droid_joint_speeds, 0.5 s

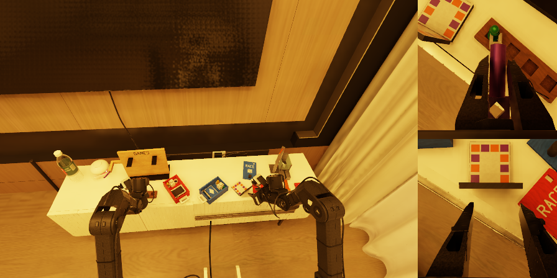R joints 11 102 -51 -31 12 -19, 449 -202 74, 61 38 -70, 54 -84 1, 41. L joints -3 101 -55 -24 28 -29, 459 386 75, 58 43 -69, 61 -79 2, 16. Camera -51 62 965, 70 -5 -71, -6 -100 1

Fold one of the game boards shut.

[0.07, 0.23, -0.45, 0.21, -0.07, 0.03, 0.60, 0.04, 0.02, -0.08, 0.05, -0.04, 0.02, 1.00]
